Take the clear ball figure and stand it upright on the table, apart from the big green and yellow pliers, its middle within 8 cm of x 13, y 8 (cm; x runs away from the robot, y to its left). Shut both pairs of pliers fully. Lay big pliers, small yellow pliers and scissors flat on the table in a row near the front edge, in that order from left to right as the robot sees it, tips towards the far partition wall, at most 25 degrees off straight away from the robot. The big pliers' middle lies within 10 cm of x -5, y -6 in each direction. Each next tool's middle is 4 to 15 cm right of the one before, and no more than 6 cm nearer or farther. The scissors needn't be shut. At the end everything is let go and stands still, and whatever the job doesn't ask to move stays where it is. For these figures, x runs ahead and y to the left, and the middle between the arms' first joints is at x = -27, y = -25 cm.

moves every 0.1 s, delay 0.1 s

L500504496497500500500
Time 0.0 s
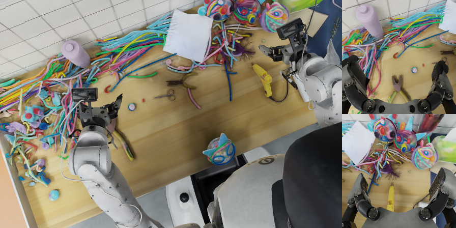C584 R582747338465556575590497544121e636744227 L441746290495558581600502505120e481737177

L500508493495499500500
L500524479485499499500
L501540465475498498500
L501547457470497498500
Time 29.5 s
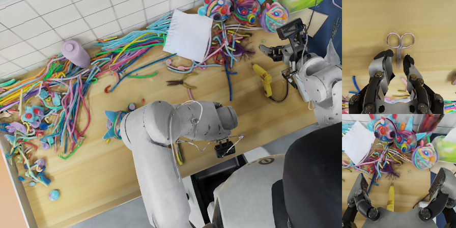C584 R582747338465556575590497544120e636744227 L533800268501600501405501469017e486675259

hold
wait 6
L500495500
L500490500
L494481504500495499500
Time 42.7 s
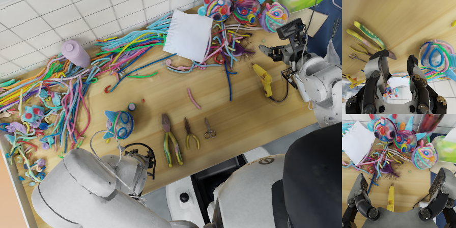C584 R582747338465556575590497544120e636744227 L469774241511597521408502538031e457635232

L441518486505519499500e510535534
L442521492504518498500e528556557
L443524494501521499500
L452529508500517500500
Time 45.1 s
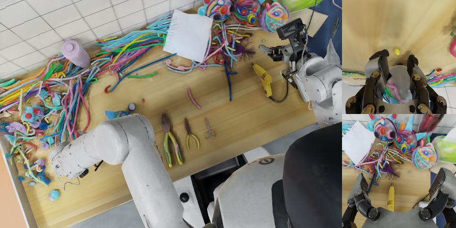C584 R582747338465556575590497544120e636744227 L436797255526594523432501573031e471680253

L504510503
L504505502e510513502
L502502501500500499476e511512503
L500502498499501500476
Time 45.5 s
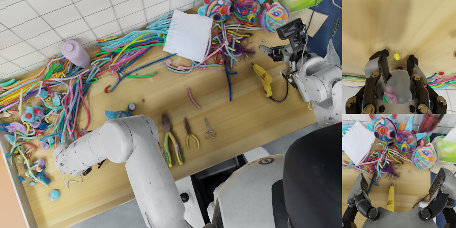C584 R582747338465556575590497544120e636744227 L438800256526594523432501573027e473684253

L498501498499500501486
hold
hold
hold
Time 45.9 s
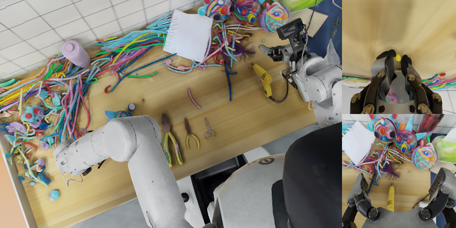C584 R582747338465556575590497544120e636744227 L438801256526594523432501573009e474685254

hold
L499499499
L498498500
L494497500
L490497500
L488498500e498510497
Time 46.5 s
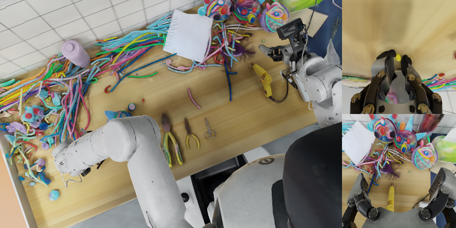C584 R582747338465556575590497544120e636744227 L436800255526594522432502573009e474685253

L489500499e499512496
L493503497
L496503499
L498502500501500499517
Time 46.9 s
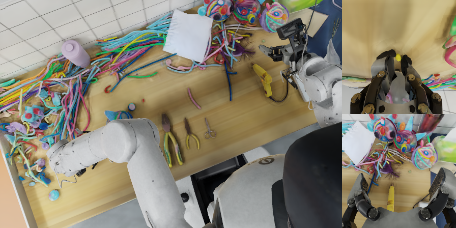C584 R582747338465556575590497544120e636744227 L433800255526594522432501573009e473688252

L499500500501500499517
L500500500500500500512
Le504504501
hold
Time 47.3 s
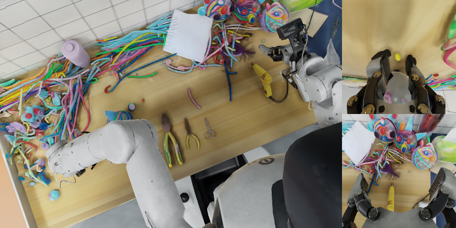C584 R582747338465556575590497544120e636744227 L432800255526594523432501573025e473688252

hold
hold
hold
L499497499
L498494498
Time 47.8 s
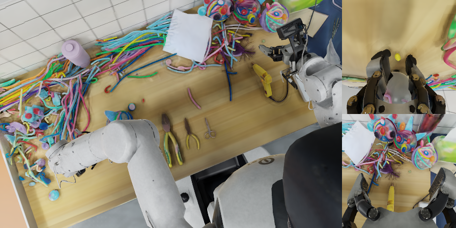C584 R582747338465556575590497544120e636744227 L432801255526594523432501573026e473689252

L495479493
L492465489
L491453481
L494447476
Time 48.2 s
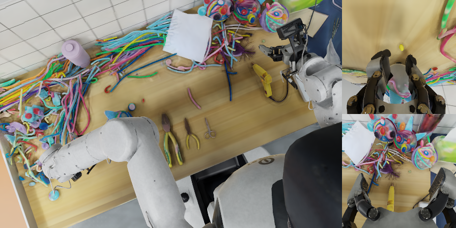C584 R582747338465556575590497544120e636744227 L431793252527594522432502573026e473685253

L498451478
L501457482
L501472490
L499485496e499484500
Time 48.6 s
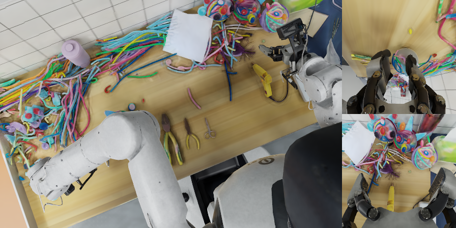C584 R582747338465556575590497544120e636744227 L431773242527594522432502573026e475674255

L500494500e498490500
L500497502
hold
hold
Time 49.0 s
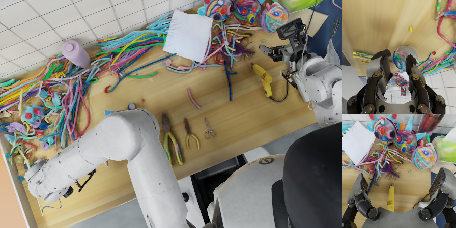C584 R582747338465556575590497544120e636744227 L431771241526594522432502573026e475670255

hold
hold
hold
hold
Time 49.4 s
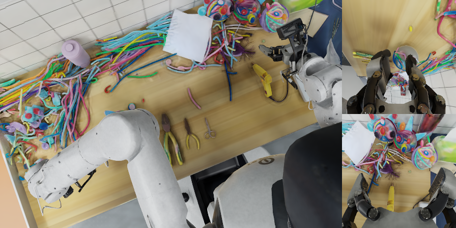C584 R582747338465556575590497544120e636744227 L431771241526594522432502573026e475670255

hold
hold
hold
hold
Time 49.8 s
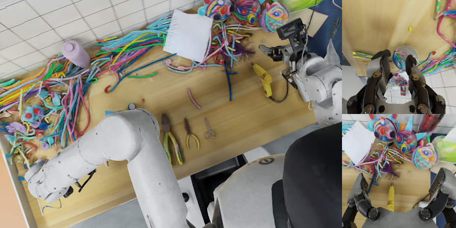C584 R582747338465556575590497544120e636744227 L431771241526594523432501573026e475670255

hold
hold
hold
hold
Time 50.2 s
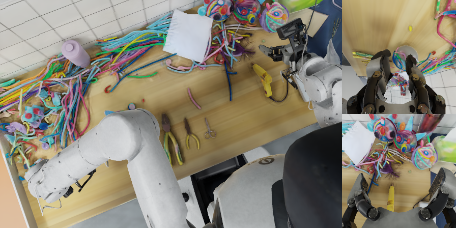C584 R582747338465556575590497544120e636744227 L431771241526594523432501573026e475670255

done
